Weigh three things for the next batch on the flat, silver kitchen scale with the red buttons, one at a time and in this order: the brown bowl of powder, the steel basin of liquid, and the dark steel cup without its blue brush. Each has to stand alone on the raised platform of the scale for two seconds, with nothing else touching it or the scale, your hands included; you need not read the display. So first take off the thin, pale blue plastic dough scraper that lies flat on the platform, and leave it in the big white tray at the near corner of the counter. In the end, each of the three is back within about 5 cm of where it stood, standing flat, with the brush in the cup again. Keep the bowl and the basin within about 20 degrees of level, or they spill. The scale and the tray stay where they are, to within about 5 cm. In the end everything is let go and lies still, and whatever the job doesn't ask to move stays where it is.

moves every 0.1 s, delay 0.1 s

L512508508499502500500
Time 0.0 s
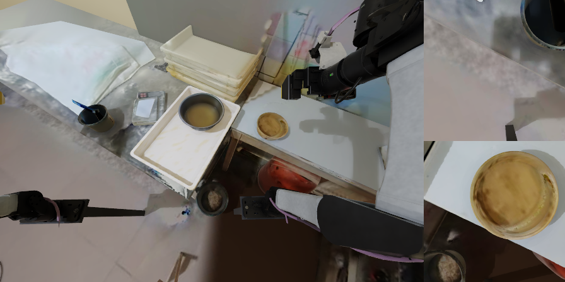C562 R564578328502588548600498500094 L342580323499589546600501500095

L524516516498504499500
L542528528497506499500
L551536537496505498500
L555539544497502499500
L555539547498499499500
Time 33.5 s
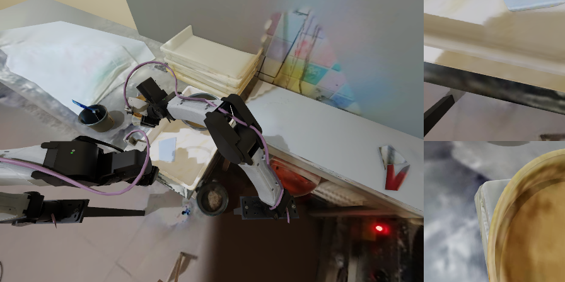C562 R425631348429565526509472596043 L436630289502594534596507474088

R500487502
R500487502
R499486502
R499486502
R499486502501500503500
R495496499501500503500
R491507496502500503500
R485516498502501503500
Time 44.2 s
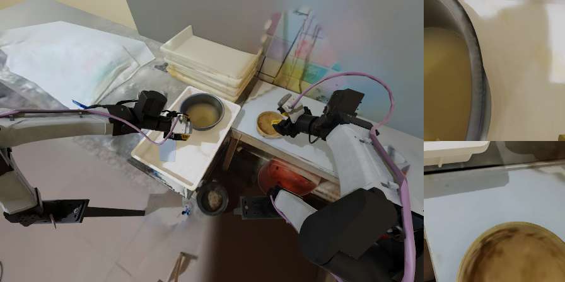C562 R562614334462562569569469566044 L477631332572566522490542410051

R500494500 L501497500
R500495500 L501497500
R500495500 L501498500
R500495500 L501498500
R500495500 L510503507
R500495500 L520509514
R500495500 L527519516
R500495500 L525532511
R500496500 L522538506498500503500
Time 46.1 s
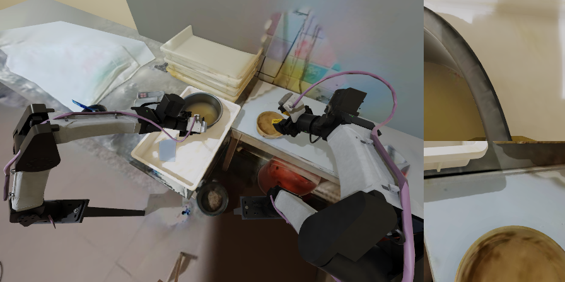C562 R562612334462561569568468566044 L489641339573564523491542410010

L502501498
L501498498
L502498498
L502499498
L502499498
L502498498
L502499498
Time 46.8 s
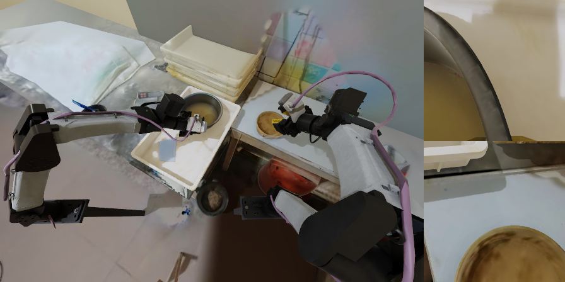C562 R562612334462561569568468566044 L489641339573565522491542410010

L502498498
L502498498
L502499498
L502499498
L502499498
L502499498
L502499498
L502498499
L502499499
L502498499
L502499499
L502499499
L502499499
L502499499
L502498499
L502499499
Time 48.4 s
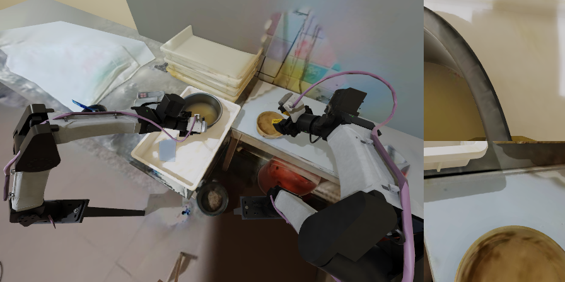C562 R562612334462561569568468566044 L489641339572565523492541409010

L502499499
L502499499
L502499499
L502499499
L501479503503501500490
L501460506505500500490
L496434511506500500490
L492410516509500498490
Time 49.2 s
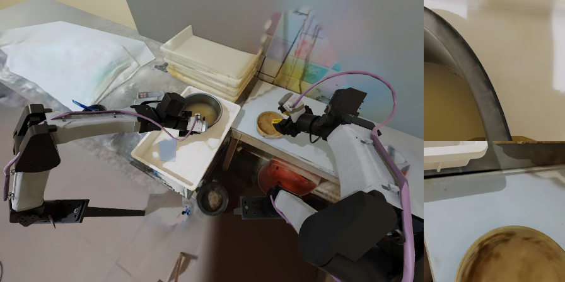C562 R562612334462561569568468566044 L489640338570569522490539408010

L477399521511499495490
L465392524513498491490
L448397527514496489490
L436404531515494487490
L430418532516494487490
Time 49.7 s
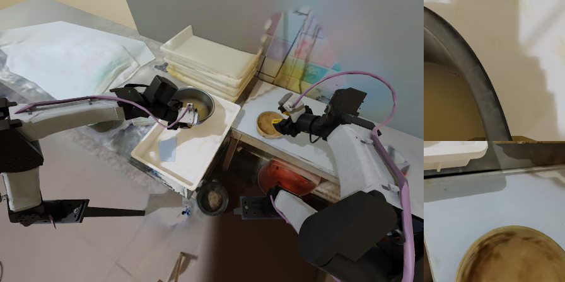C562 R562612334462561569568468566044 L477628339563575519488534407010

L432432530515496487490
L437441527515498487490
L442443525516499486490
L444441524518500486490
L444437525520501485490
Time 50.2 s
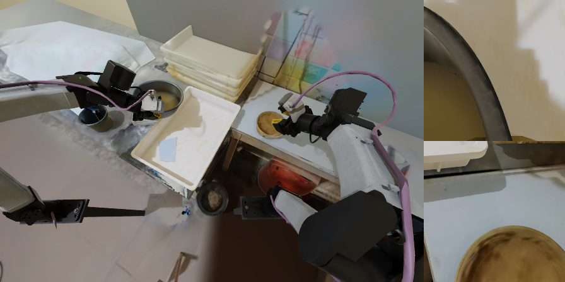C562 R562612334462561569568468566044 L445623345558578524498530405010

L447440526521501485490
L450447526522501486490
L468467522521502488490
L485484517520504489490
L500493515520505489490
